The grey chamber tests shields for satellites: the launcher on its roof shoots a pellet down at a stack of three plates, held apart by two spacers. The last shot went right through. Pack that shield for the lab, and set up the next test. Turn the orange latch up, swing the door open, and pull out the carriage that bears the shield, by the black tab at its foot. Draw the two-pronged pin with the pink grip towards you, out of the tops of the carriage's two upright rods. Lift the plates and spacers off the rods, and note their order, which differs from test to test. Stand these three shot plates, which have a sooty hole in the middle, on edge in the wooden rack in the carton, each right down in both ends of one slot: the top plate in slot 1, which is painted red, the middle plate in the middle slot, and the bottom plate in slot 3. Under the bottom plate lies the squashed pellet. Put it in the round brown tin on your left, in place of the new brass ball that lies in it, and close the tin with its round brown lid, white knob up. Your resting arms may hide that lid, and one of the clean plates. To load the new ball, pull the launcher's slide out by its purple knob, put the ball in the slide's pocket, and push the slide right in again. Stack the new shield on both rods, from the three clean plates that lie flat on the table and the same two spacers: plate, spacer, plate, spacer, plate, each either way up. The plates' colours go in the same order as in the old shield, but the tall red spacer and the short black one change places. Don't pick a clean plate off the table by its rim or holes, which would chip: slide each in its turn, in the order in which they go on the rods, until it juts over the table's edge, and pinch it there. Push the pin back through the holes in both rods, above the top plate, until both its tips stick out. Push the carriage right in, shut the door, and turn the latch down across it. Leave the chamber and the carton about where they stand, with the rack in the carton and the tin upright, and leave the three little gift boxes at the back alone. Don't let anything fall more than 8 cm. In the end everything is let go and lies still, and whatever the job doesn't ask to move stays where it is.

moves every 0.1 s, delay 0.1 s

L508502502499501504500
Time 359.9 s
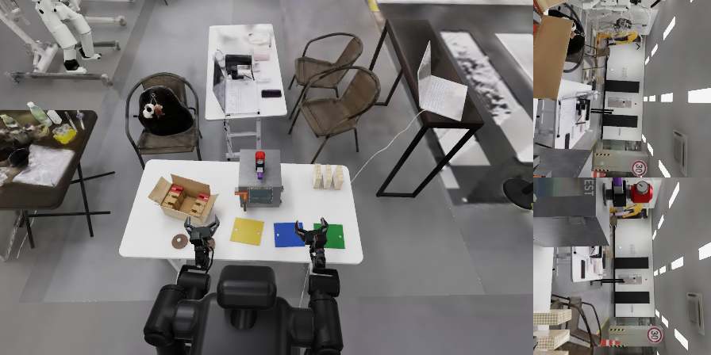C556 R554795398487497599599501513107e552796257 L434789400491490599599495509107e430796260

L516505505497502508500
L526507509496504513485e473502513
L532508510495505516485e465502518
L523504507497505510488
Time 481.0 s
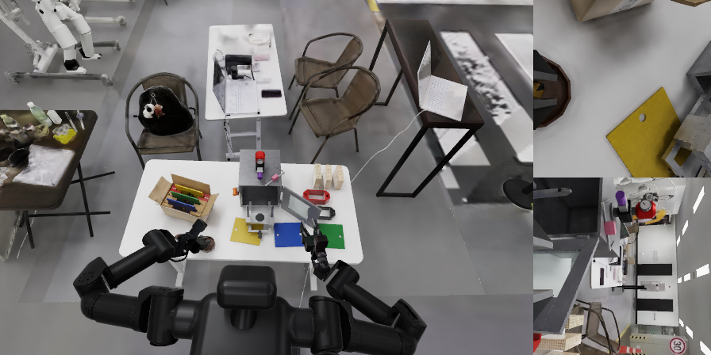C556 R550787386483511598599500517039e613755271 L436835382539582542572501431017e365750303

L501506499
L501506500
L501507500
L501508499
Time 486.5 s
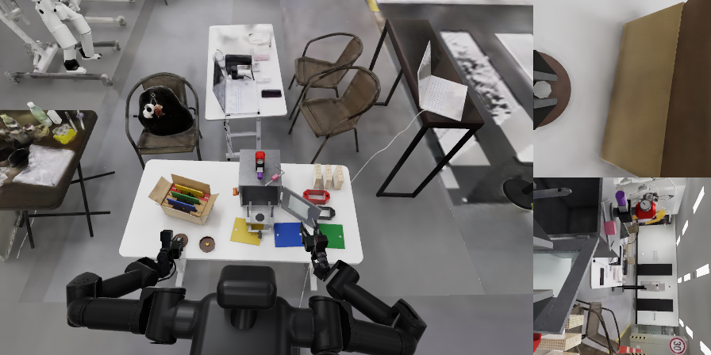C556 R550787386483511598599500517039e613755271 L400838385506564576600500493017e361743294

L500487500
L499484501
L500484501
L500491501
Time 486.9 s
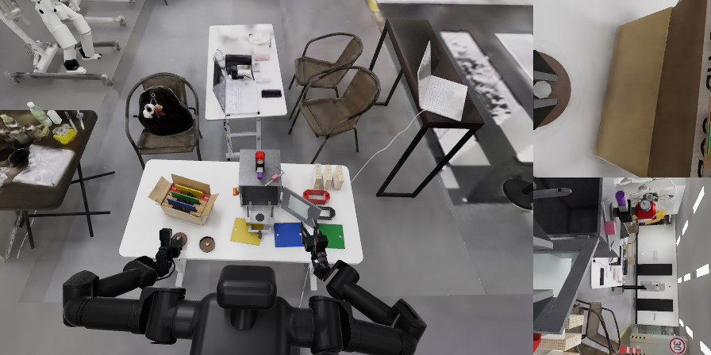C556 R550787386483511598599500517039e613755271 L400833385506564576600500493017e360740294

L500497501
hold
hold
R495507501497497500500 L508496494
R489515501493494499500 L516493488
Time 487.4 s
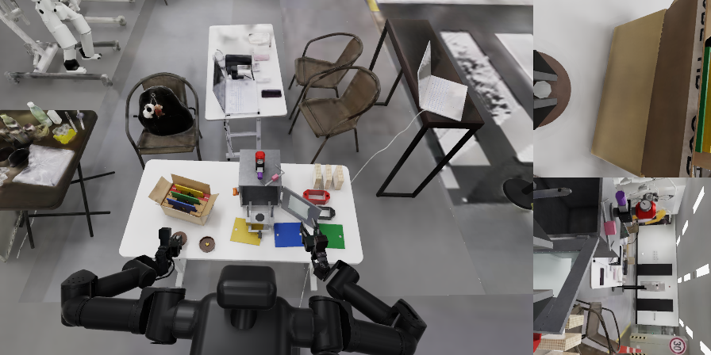C556 R550788386482512598598500518039e613755272 L401831385505564577600500493017e359738294

R486520502491493497500 L525492482
R483521503490492497500 L528492479
R485517503492493498500 L525493482
R485517503492493498496 L526494482
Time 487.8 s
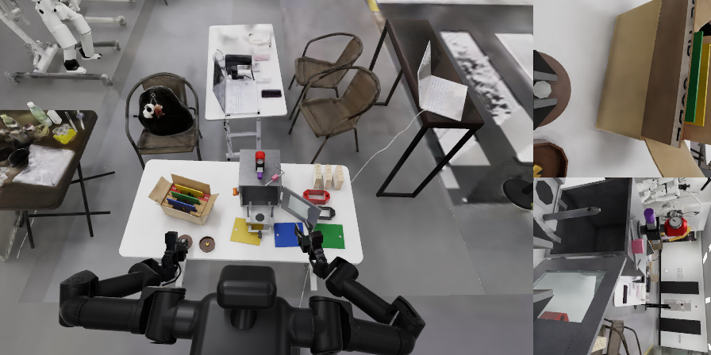C556 R544797387472526593596501528039e612756274 L410827378505564577600500493017e359737293

R483523503489492497500 L529494481
R485518504491493498500 L527496483
R484518505491492498500 L526498485
R480525503488491497500 L528498485499500500490
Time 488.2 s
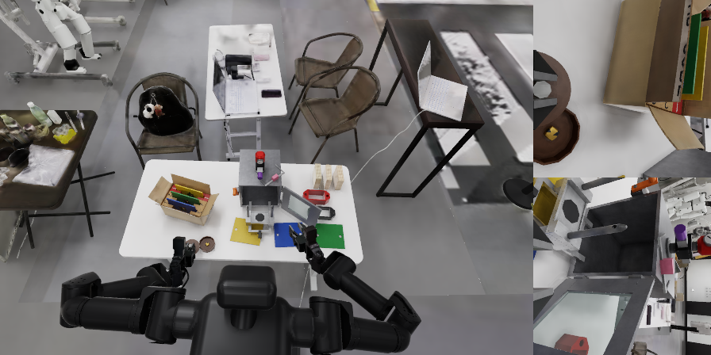C556 R537806388463540584592503539036e611759278 L420825372505564577600501493017e359739293

R486515504492494498500 L522499488
R486515505492493498495 L518499492
R482525504489491497495 L517499493
R486516504493494498500 L514500494
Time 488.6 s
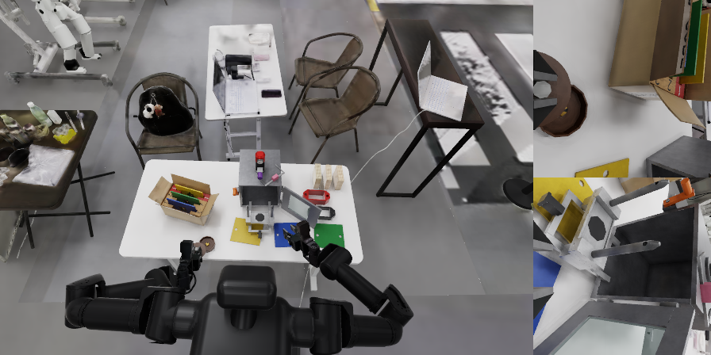C556 R530816388455554571587507549034e607763285 L428824368504564576600501493017e360743293

R486516505492494498500 L510500497
R483523504489491497500 L508500498
R485516505492493498500 L508500498
R489513505494495498500 L505500499
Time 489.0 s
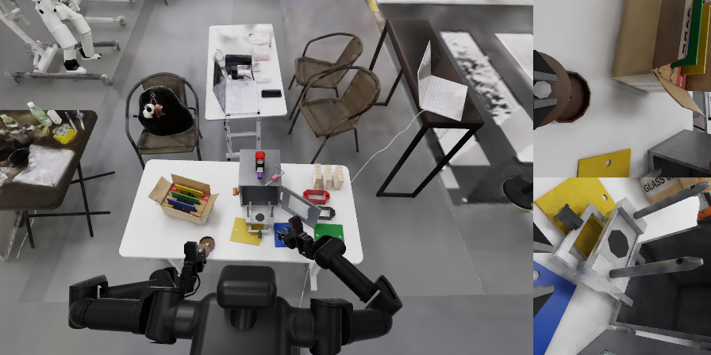C556 R523824389450564558581512557032e602768293 L431824366505565576600501493017e361746293

R490515504493495498500 L504500499
R490513504494495498500 L504500499
R493509504495496498500 L504500499
R494507503496497499500 L503500499
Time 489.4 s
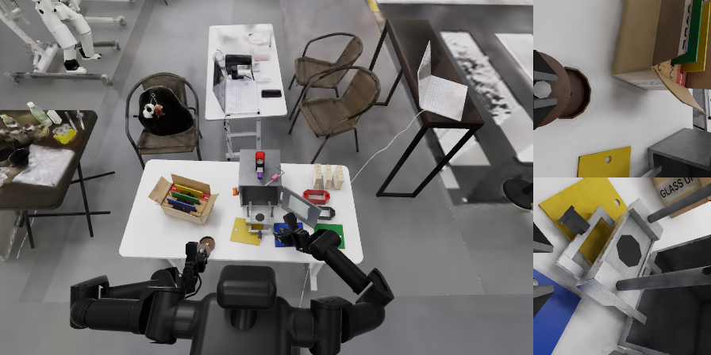C556 R519830390448571548577516561032e597770300 L432824366505565576600501493017e362747293

R496506503497498499500e492505507 L503500500
R497507502497498499500 L502500500
R496506502497498500500 L502500500
R498506502498498499500
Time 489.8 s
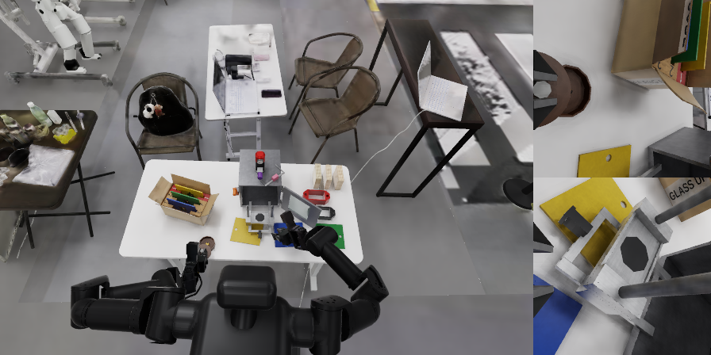C556 R517833391447573542575519563032e594771304 L433824366505565576600500493017e362748293

R497506502498498499500 L502500499
R498504501
hold
hold
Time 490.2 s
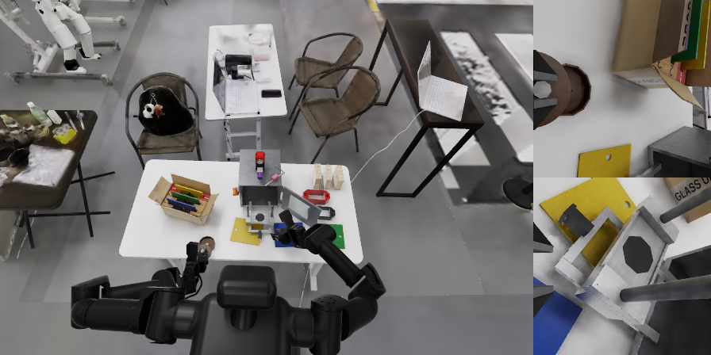C556 R516835391446575539574520564032e593771306 L433824366505564576600500493017e362748293

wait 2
L501503510
L501505520499500500490
L500505528
L500504529
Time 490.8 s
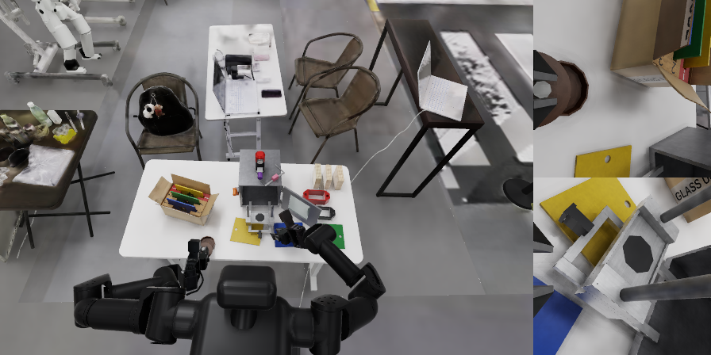C556 R516835391446575539574520564032e593771306 L434826370505566575600500493017e363750294

L500502519
L500503515
L500506514
L499506514
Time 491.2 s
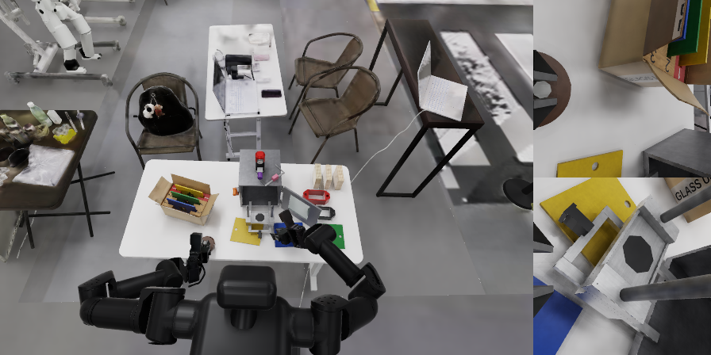C556 R516835391446575539574520564032e593771306 L435828378505565576600500493017e365754296

L499502509
L499504504
L500506502
L500508501
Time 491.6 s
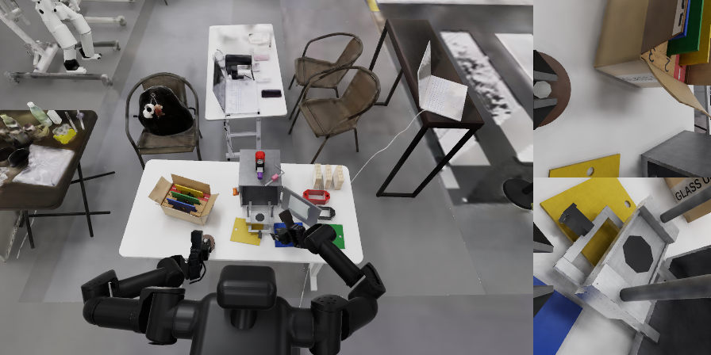C556 R516835391446575539574520564032e593771306 L435830381505565576600500493017e366757297

L500507500
L499507499
L500507500
L500507499
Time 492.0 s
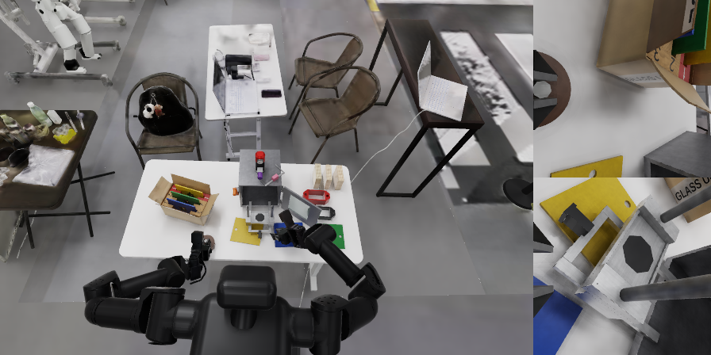C556 R516835391446575539574520564032e593771306 L435832381505565576600500493017e367758297

L500504499
L500502499
hold
hold
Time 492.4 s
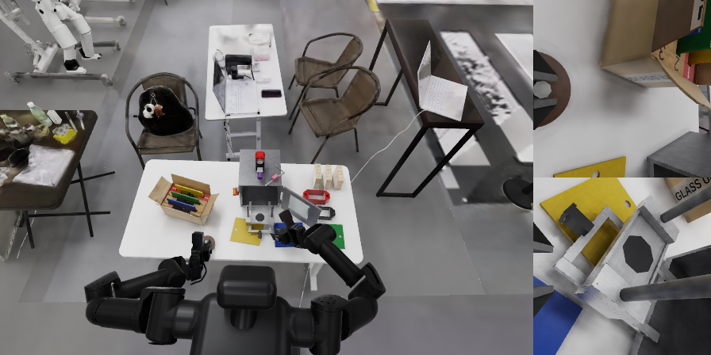C556 R516835391446575539574520564032e593771306 L435833381505565576600500493017e368759297

hold
R500506501 L499500500499500499524
R500512501499499499500 L499500500499500500524
R499513500 L498499501500500501518
R499510501 L500499501501500500505
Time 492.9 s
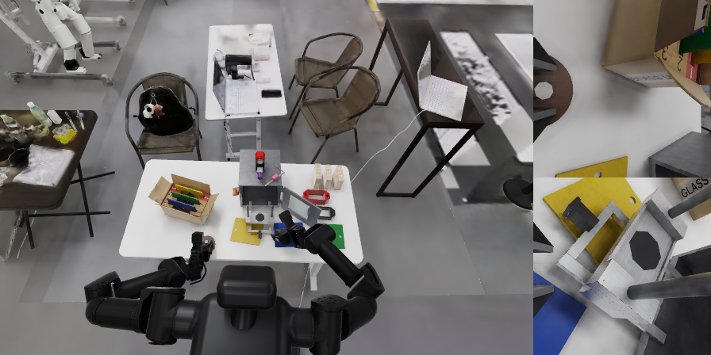C556 R517838392447576538574519565032e592772306 L435834380505566575600500493037e367759297

R499506498
R498503494
R497501487 L500494495
R496500482 L499486490
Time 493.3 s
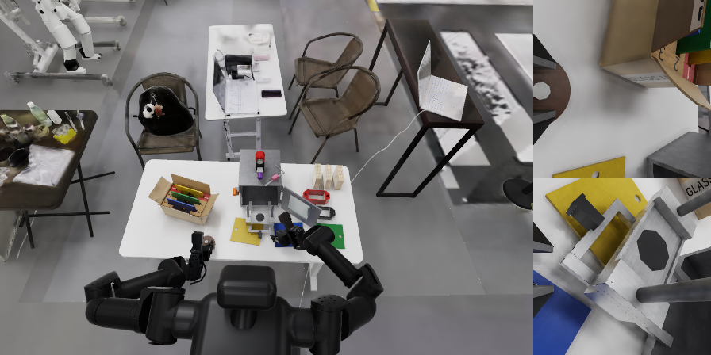C556 R516840390447576538574519565032e592772305 L435833380505565576600500493039e367758297

R495501477 L499482489
R495501474 L499483489
R495501472 L500490493
R495501472 L500497498
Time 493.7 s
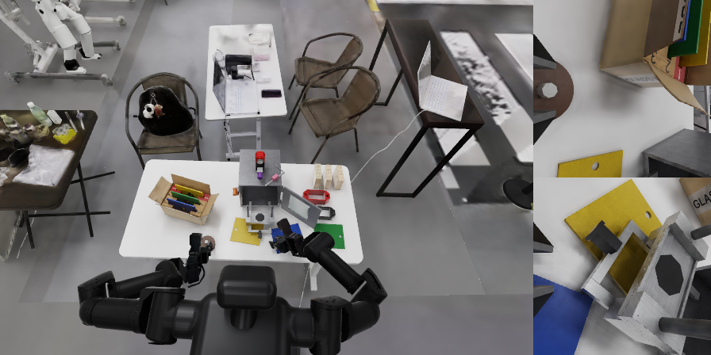C556 R515841382447576538574519565032e594773300 L434827376505565576600500493039e365754296

R495500472
R495500473
R495500473
R495501472e505503480
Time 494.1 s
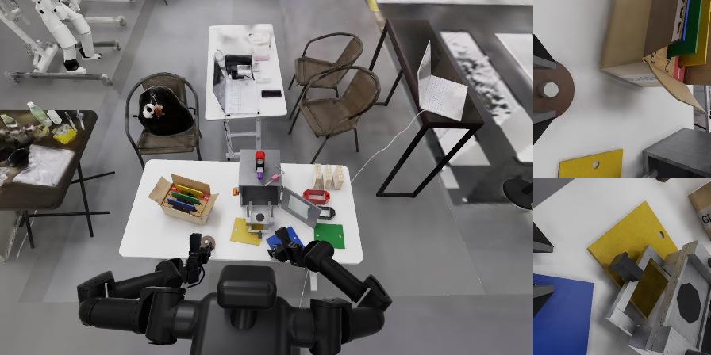C556 R513841371447576538574519565032e597773294 L434827376506565576600500493039e364753296

R496501483e502503486
R497501484
R497500484
R497500482
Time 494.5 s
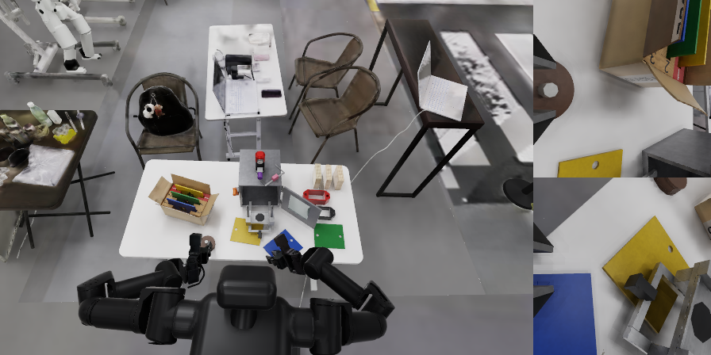C556 R511841364447576538574519565032e598773289 L434827376505565576600500493039e364753296

R498500489
R498500491
R498500491
R498500490
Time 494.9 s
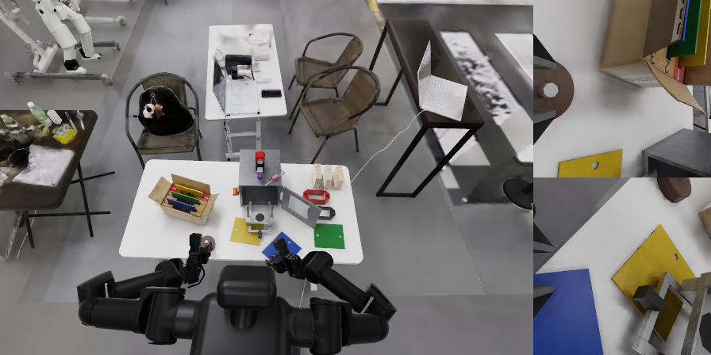C556 R510841360447576538574519565032e599773287 L434827376505565576600500493039e364753296

R498501491
R498501491
R498500491
R498500492
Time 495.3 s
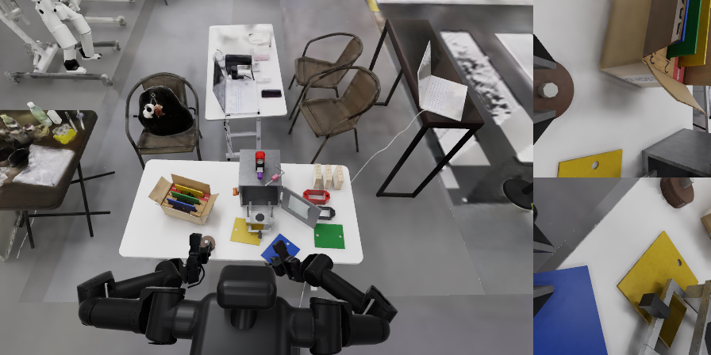C556 R509841357447576538574519565032e600773285 L434827376505565576600500493039e364753296

R499500495
R499501497
hold
hold
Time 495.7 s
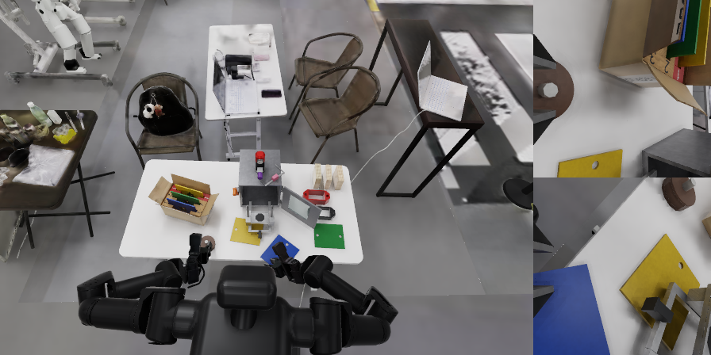C556 R509841355447576538574519565032e600772285 L434827376505565576600500493039e364753296

R500491500
R500482501
R501481503506497501500
R502485503510494501500
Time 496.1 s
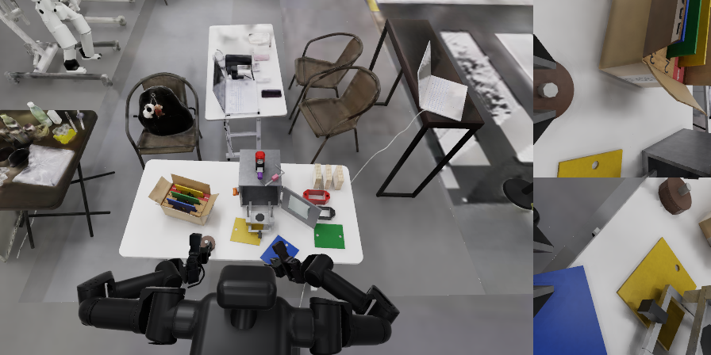C556 R509836355446575538573519566032e602771285 L434827376505565576600500493039e364753296

R504491495511491500500
R505491494513489500500
R507495491513489500500
R509497491514489500500
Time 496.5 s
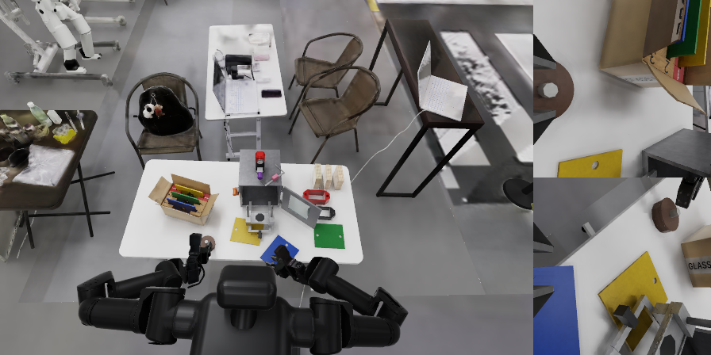C556 R511831355440567544563505577032e607765282 L434827376505565576600500493039e364753296

R510500489513490499500
R511502488513490499500
R511502488513489500500
R513503489513490500500
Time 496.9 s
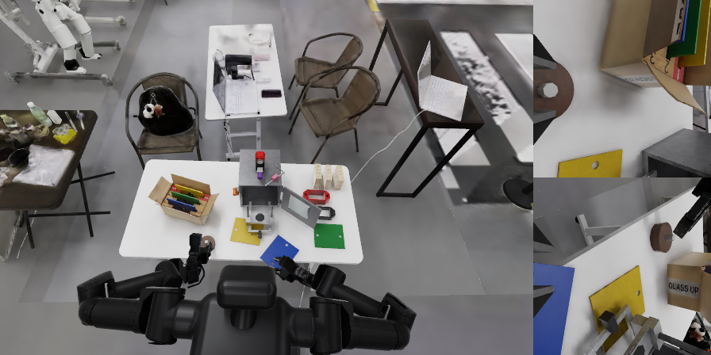C556 R514830352433557548550486586032e611759277 L434827376505565576600500493039e364753296

R513503490514491499500
R512504490514491499500
R512503491514491500500
R513503491514491500500
